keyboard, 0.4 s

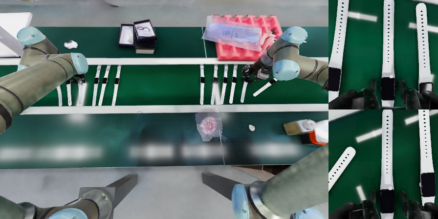R 500 697 430, 0 100 0, -94 0 34, 42. L -483 696 413, 0 100 0, -99 0 -17, 42. Camera 712, 1 95 32, 100 -1 0

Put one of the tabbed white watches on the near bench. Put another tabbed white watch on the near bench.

R> x8 L> x7
